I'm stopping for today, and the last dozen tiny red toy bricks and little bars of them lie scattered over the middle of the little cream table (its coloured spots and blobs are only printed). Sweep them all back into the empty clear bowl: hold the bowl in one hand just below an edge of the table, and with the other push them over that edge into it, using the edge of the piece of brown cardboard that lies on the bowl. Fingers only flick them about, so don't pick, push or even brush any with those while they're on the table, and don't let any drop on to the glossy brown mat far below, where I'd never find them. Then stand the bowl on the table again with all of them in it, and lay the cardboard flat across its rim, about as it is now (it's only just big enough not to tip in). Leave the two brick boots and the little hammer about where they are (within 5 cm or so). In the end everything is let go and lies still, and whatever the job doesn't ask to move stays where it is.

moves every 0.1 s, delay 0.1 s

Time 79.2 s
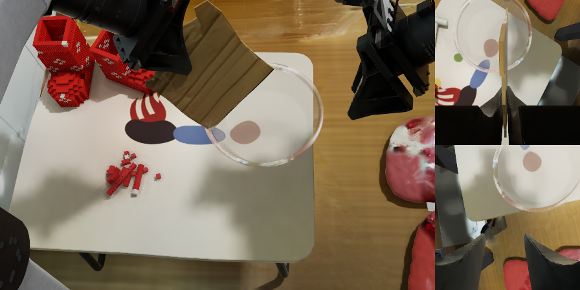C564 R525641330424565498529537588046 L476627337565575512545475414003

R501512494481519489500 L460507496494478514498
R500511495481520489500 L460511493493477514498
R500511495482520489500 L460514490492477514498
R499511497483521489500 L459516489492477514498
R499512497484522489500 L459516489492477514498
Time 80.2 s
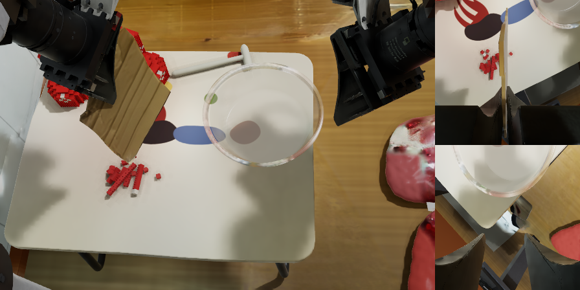C564 R526651331443582507575548545046 L449637333528594522588484456003

R497514502489525492500 L460520484495476514498
R497514503490525493500 L462519484496476513498
R497512503491523494500 L466517484497479513498
R498510502493519495500 L471514484497482511498
R497510503494520495500 L475511486498485510498
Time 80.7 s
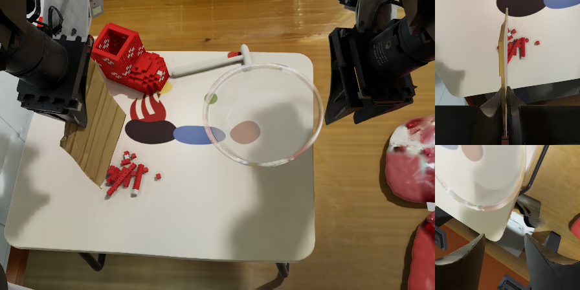C564 R525656332452587513587545517046 L438644328509597521598495481003

R497511505494521495500 L478509488498487508498
R497509503495517495500 L483507489499490507498
R498508503496516496500 L487505491500493505498
R498509504497515496500 L491503492500495504498
R498509504497515496500 L492502493500496503498
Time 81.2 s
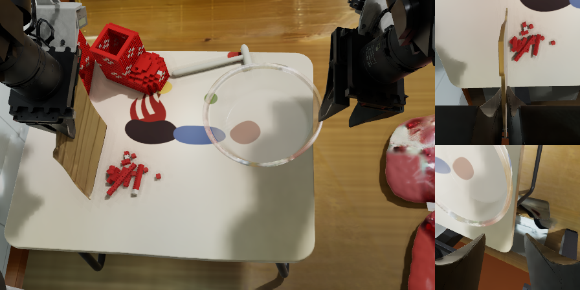C564 R525660334459589518590542496046 L434647327502598520600500490002

R498507503497513497500 L493502493500497503498
R499507503497513497500 L494502493500498502498
R499507504498513497500 L494502493500498502498
R499506503499509497500 L495501495
R499504501499506497500 L497500497
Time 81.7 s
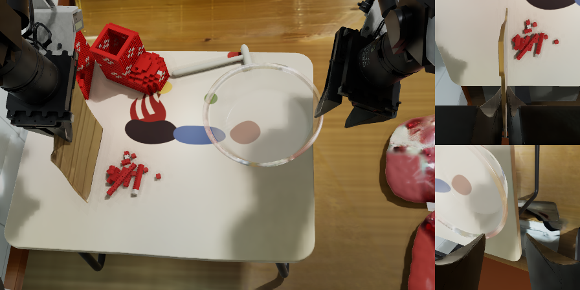C564 R524662336463591522589541481046 L433647325500598520600501492002

R499503500499503497500 L498500498
R499502500
R499502500
hold
hold
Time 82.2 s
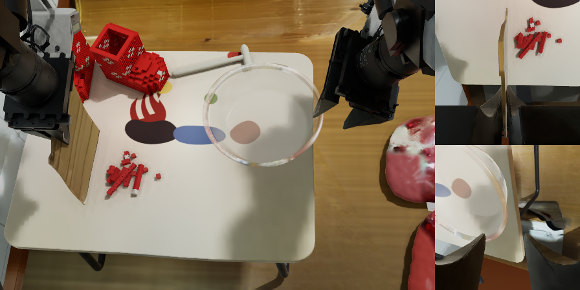C564 R524662335465591522589540478046 L432647325500598520600502493002

hold
hold
hold
hold
hold
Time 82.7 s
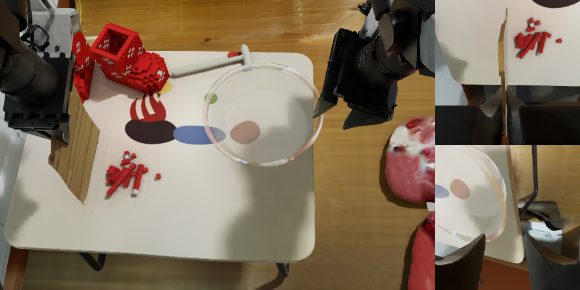C564 R524663335466591522590538478046 L432647325500598520600502493002

R498504501499499501500 L499505500
R497507502498499501500 L498510501500499500498
R493516503495497500500 L497516501
R491523504493496500500 L497518501499498500498
R492521506494496500500 L498516500
R493516507495497501500 L499511500
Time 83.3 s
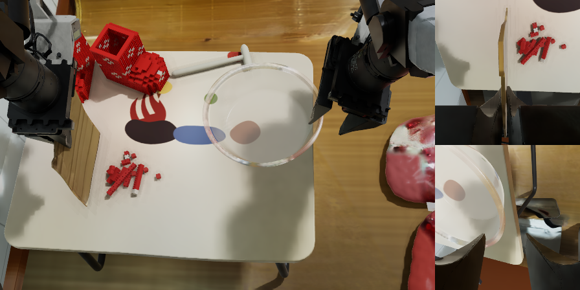C564 R522669335467593515591536477046 L431652325499598521600502494002

R493511508497497501500 L499508500
R493511507497497502500 L499507500
R493511504497497502500 L500507500
R493510505497497502500 L500507500
R493506505498497502500 L500506500
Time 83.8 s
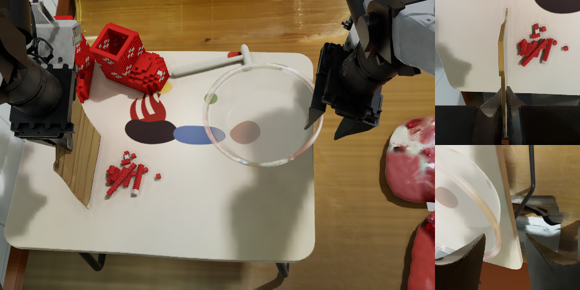C564 R521673336468594511591534477046 L431653325499598521600502495002

R493506505498497502500 L500505500
R493507504498497502500 L500505501
R494508504497496502500 L500505501
R495507503498497502500 L500504501
R495504503499497503500 L500504500
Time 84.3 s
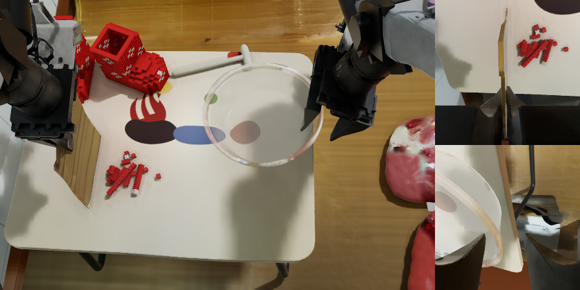C564 R520675336468594509592533478046 L431653325499598521600502495002

R496502503499498503500 L500504500
R496502503499498503500
R496502503499498502500
R496502503499498502500
R497502502
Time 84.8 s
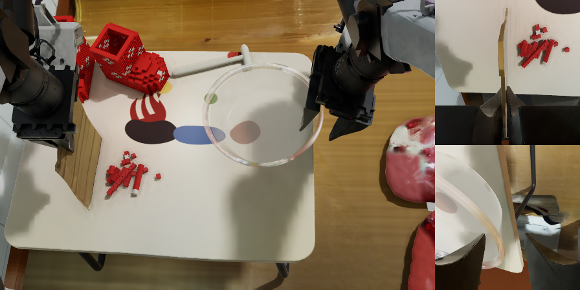C564 R519675337467594508591534478046 L431654325499598519600502495002

R498501500
hold
hold
hold
hold
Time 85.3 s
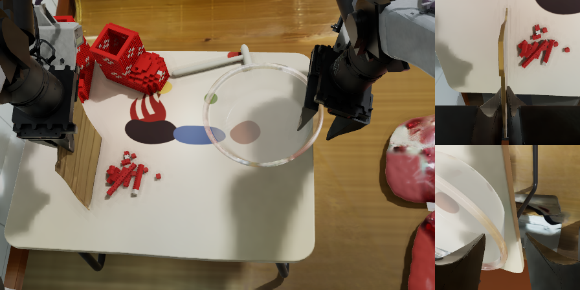C564 R519676337466594507591535479046 L431654325499598519600502495002

hold
R500500500500500500468
R500500500500500500468
R500500500500500500481
hold
hold
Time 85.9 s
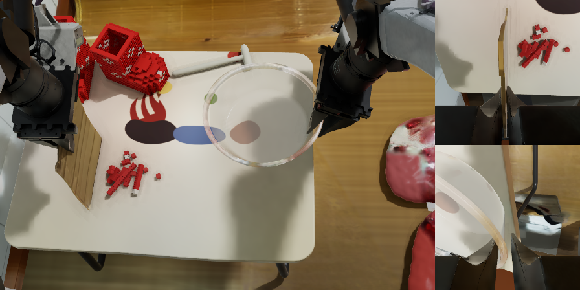C564 R519676337466594507591535479014 L431654325499598519600502495002

hold
R500500500500500500493
R500500500500500500493
hold
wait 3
R500500500500500500493
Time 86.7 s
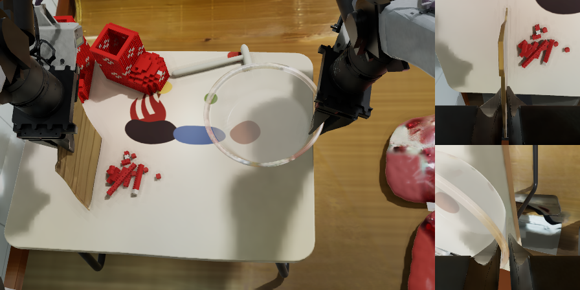C564 R519676337466594507591535479008 L431654325499598519600502495003

R500500500500500500493
R500500500500500500493
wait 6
R504495499
R507490499
R519484494
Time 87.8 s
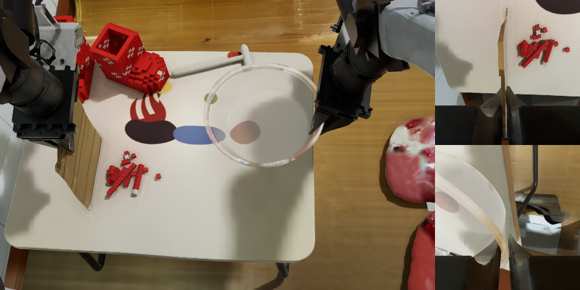C564 R519675336466594505591535479008 L431654325499598519600502495003

R529479490
R527480492504501500494
R530483487505500501494
R532490478503500501494
R539494472
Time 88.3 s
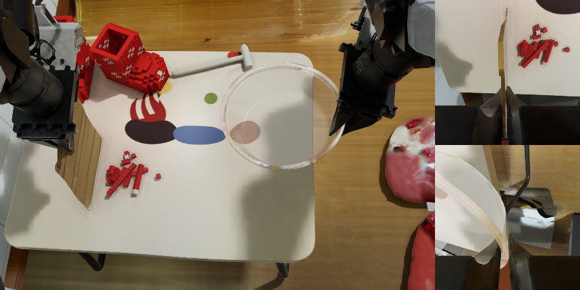C564 R528671332466594505592534479008 L431654325499598519600502495003

R540495471
R538495471503499501494 L500499500500499500498
R537495470503498501494 L500499500500498500498
R526495478503498501494
R526497479503498501494 L501500500500497500498
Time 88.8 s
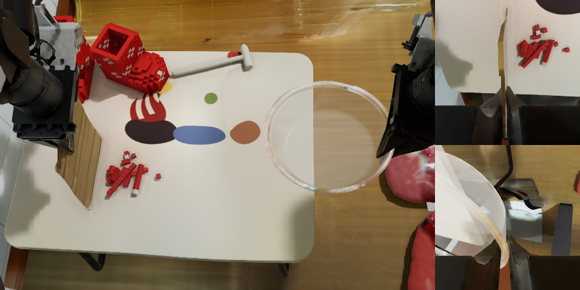C564 R544671323466594505591534478008 L431654325499598519600502496003

R529499476503498501494 L503500500500496500498
R536500471 L504500500500495500498
R537508475 L509500499500495501498
R535515479503498501494 L514500498500496501498
R529518482502498501494 L515500498500496500498
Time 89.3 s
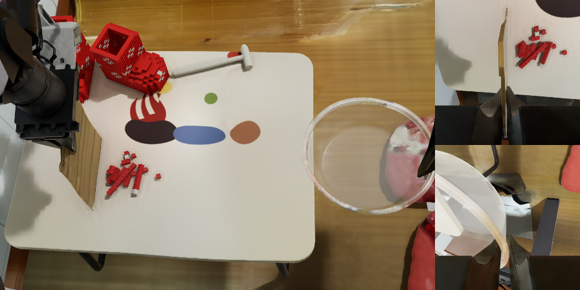C564 R558673315465594506591535478008 L433655325497598519600503501003

R520528487 L517500498501496500498
R513539490 L522500497
R508543488 L526500496
R503543487498500502494 L530500495500499496498
R499543489 L532500494500499495498
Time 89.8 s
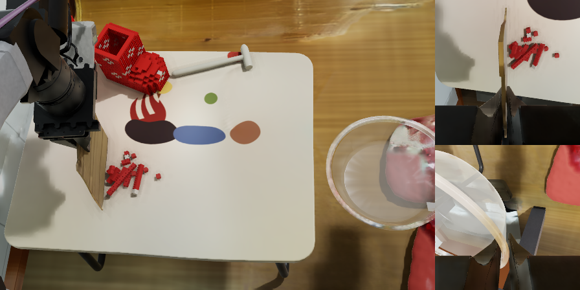C564 R564687315466594508592535481008 L438655325492598519600508503003

R496542488498501502494 L533499494500499494498
R487538488497501502494 L537499493500498494498
R478534489497501502494 L542499493500497494498
R466521491497502502494 L546500492500497493498
R456511492495502503494 L547500492499496494498
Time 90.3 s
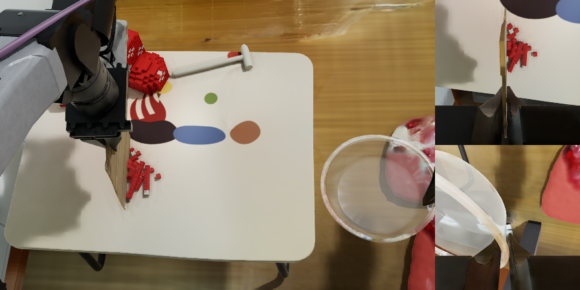C564 R560702315466594509592535484008 L449655325491597520600509501003

R454503493496504503494 L547500492499496494498
R455500495497505502494 L548501493498496494498
R465498493496506502494 L549501493498496494498
R474496495497506502494 L551501493498496493498
R488496497499506501494 L553501492497496493498
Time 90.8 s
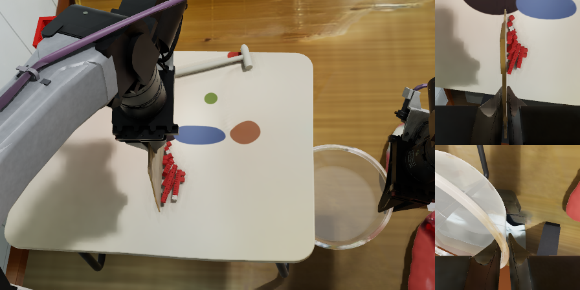C564 R545704314465594505592535484008 L464655324490597522599511500003

R494496497500505501494 L554501492497496492498
R497496496500504501494 L554501492496496493498
R498496496500503501494 L554501491496497492498
R498496496 L554501491496497493498
R498496496 L554501490496497493498
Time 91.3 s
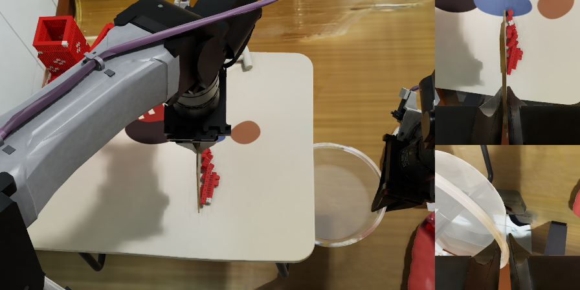C564 R544704314465594505592535481008 L480655323489597522599511499003

R498496498 L552501490496498493498
R499496501 L548501490496499493498
R499498501 L541501491496499493498
L537500492496499493498
L533500493496500493498
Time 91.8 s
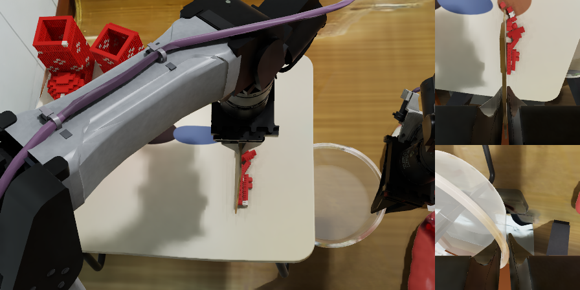C564 R543703313465593506591536479008 L492655322490597522599511498003

L531500493496500493498
L527499493496501493498
L526499494496501494498
L525499495497501494498
L524499496497502494498
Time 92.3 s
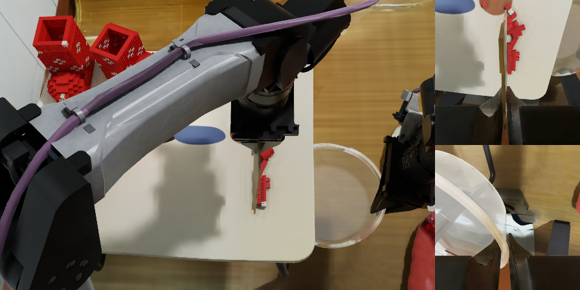C564 R543703313465593506591536479008 L498655322492597521600509498003

L523498496498502494498
L520498497498502494498
L517498497498501495498
L515498497498501495498
L515498497498501495498
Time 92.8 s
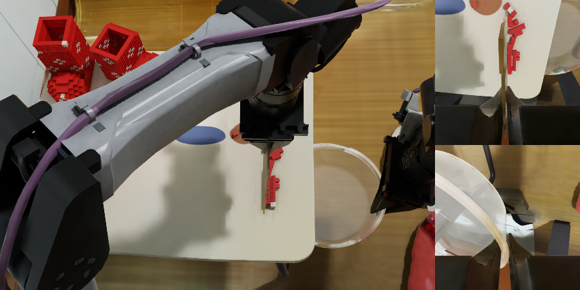C564 R543703313465593506591536479008 L500655322493597521600508497003

L514498497498501495498
L514498497498501495498
L511498497498501496498
L507499498
L503499499
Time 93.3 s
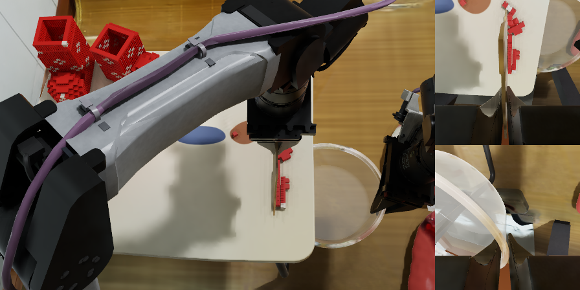C564 R543703313465593506591536479008 L504655321497598520600504496003

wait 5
R500500502
R501500503 L499499501500499501498
R501500506 L502500500500498500498
R501500509 L505500499500497500498
R501500511 L512501497499497501498
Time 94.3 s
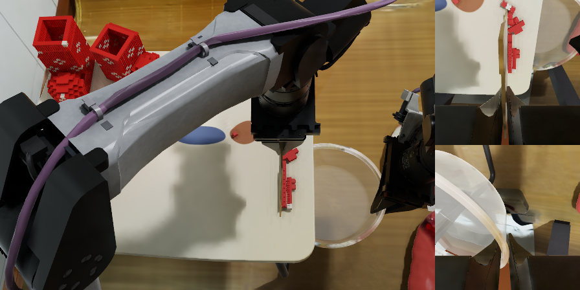C564 R543703313465593507591536479008 L505655321499598519600502496003

R501500512 L517502497499497501498
R501501508 L521502497499497501498
R501502504 L522502496499498502498
R501503502 L525502497
R501503502 L527502499500500501498
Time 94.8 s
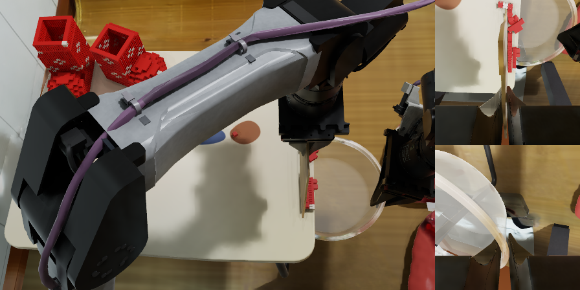C564 R543702316465593508591536480008 L515655320498598518600503497003

R501503502 L523502500
R501504502 L517502499500500500498
R500503500 L503499495498500504498
R500502499 L492495491497501507498
L494486497499503504498
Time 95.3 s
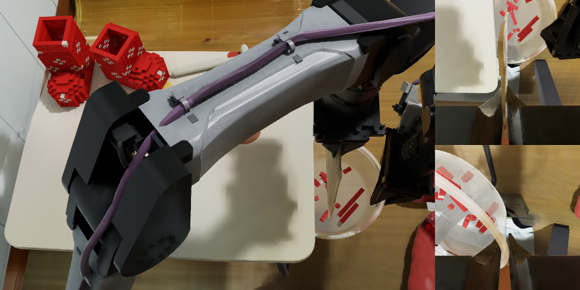C564 R543703317465593507591536480008 L522655318496599515600505495003

L500478504502505500498
L497470516505507495498
L490468523507509492498
L487476518505508495498
L473476520505506496498
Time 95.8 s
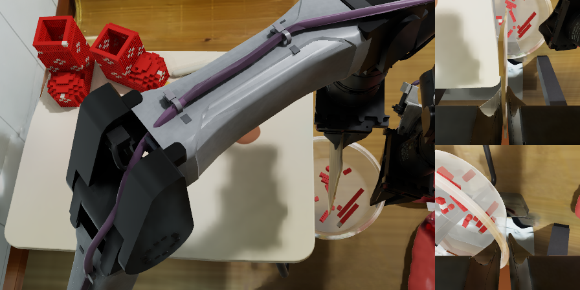C564 R543703317465593507591536480008 L522649322501598518599501488003

L462479518504505498498
L452482519503504499498
L462486514503503500498
L463490513502503500498
L460493514502503500498
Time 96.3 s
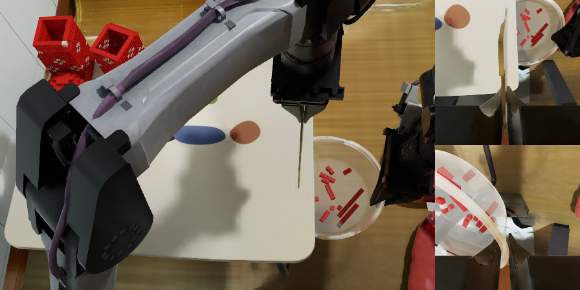C564 R543703317465593507591536480008 L511645329504598520599499486003

L452493517
L460491514
L461492515503500500498
L462494515504498500498
L460495516503497500498
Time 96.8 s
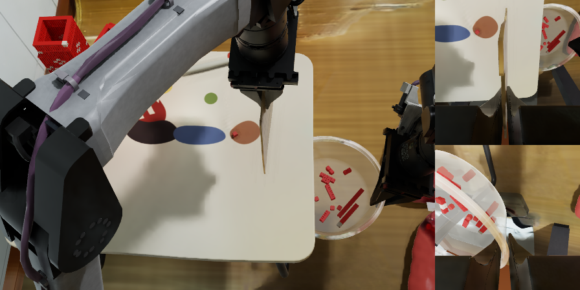C564 R543703317465593507591536480008 L498646335504598521599498488003

L466494512503497500498
L471496505502498500498
L473498499501499501498
L473499498500498501498
L476499498501498501498
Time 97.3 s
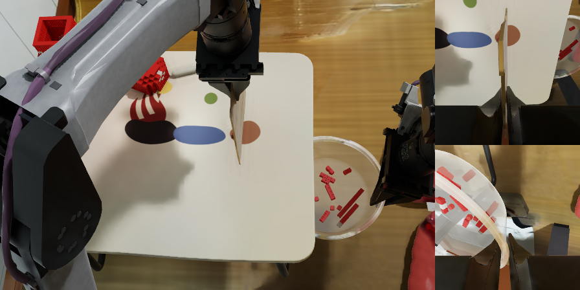C564 R543703317465593507591536480008 L489648339502598521600499493003

L479498498501498501498
L482495497
L483495496
L483496495501499501498
L483497494500499502498
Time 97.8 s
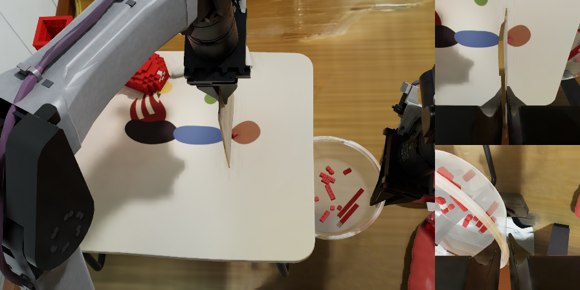C564 R543703317465593507591536480008 L485649338501598520600500495003

L483497493
L484497494
L486495495
L487493497
L488492497
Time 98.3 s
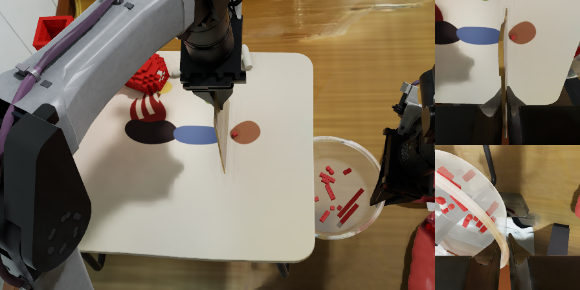C564 R543703317465593507591536480008 L484651337500598518600501495003

L488492497
L488492497
L491494498
L495497499
L497500499
L498502500
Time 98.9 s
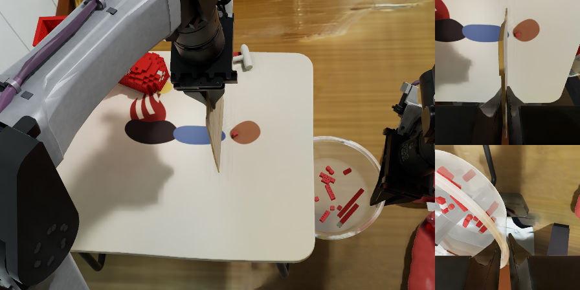C564 R543703317465593507591536480008 L482648336501598520600500495003

L498501500
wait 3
R501500504 L501503506502499500498
R501500507 L503506512505499499498
R502500515 L500512508503499500498
R502500521 L496516499499498502498
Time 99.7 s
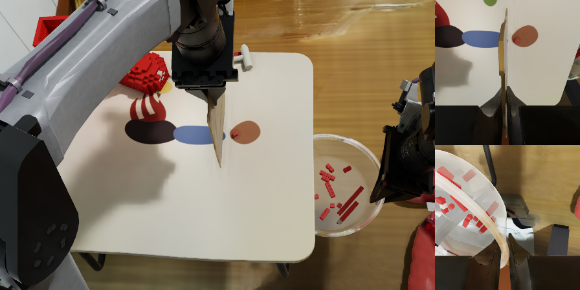C564 R543703319465593507591536479008 L482650339502597523600499495003

R502500525 L496515494497497502498
R503500526 L499513495497496502498
R502500520 L506509496498495501498
R502500515 L512508496498495501498
R501500507 L521508495498495502498
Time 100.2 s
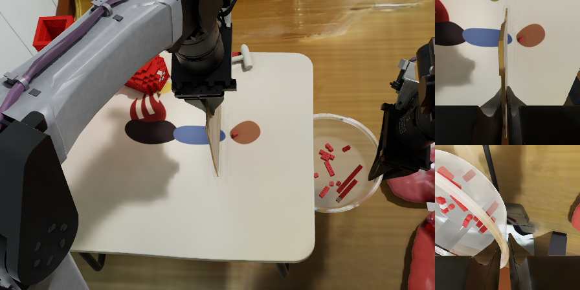C564 R544703328465593507591536480008 L481653337499598520600501499003

R500501503 L530508493497496502498
L538508494497497502498
L542505498499497501498
L544504500
L544503500500498501498
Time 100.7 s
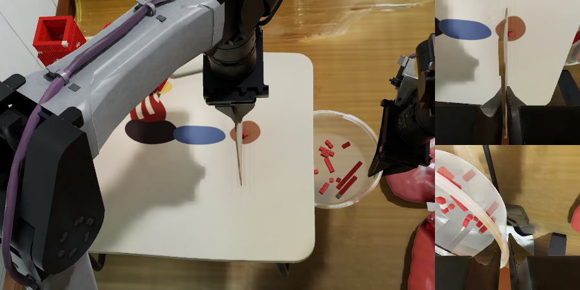C564 R544703329465593507591536480008 L493654334497598518600503499003

L542504499
L541505499500499501498
L538506498
L537506498
L537506498
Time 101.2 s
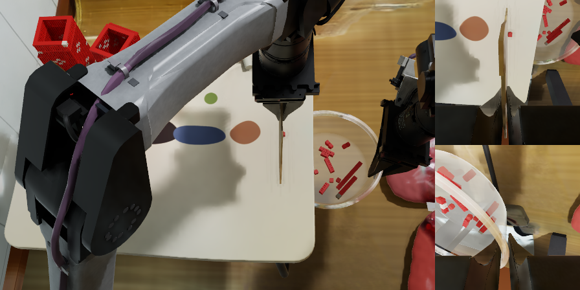C564 R544703329465593507591536480008 L507654333497598518600503497003

L539506499500499501498
L538507501501500500498
L537507502
L523507497499500502498
L512507492497500505498
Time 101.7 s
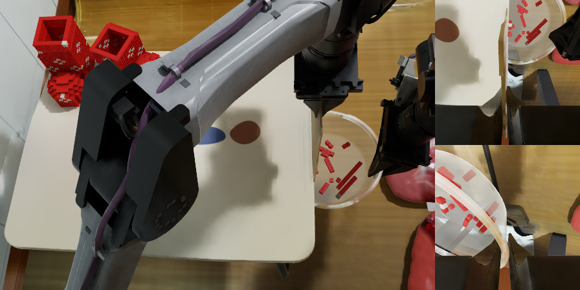C564 R544703329465593507591536480008 L519653334498598518600503496002

L504501490496501506498
L504495491496502506498
L506483501500504500498
L509475510504506496498
L508482510504505496498
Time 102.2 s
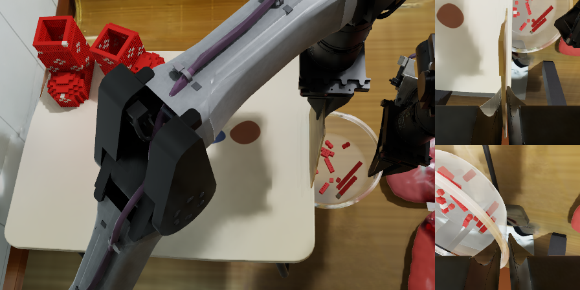C564 R544703329465593507591536480008 L518646331495599515600506493002

L498483510503504496498
L485483511502503497498
L480478512503502497498
L472472506503502496498
L468470499503502496498
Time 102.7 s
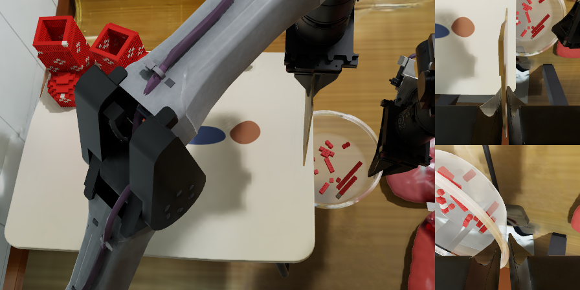C564 R544703329465593507591536480008 L512640336498598519600504491002

L469473498502502496498
L470479494501502497498
L471487490499503498498
L471490486498503499498
L471490486498503499498
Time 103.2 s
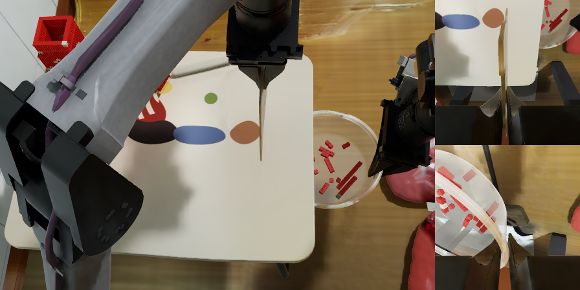C564 R544703329465593507591536480008 L497632333498598520600504491002

L473489488499501498498
L476490489
L481491491500499498498
L486493493
L489495494
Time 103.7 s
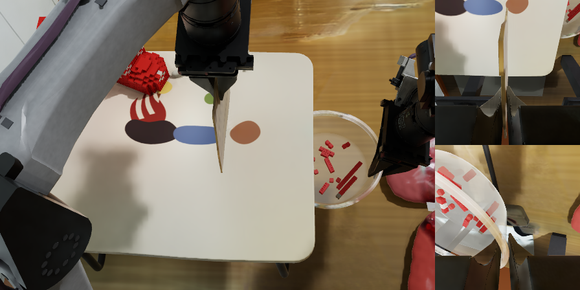C564 R544703329465593507591536480008 L486628328498598520600504492002

L491497494499500498498
L495498496
L497497496499499497498
L497497497
L496497496499499497498
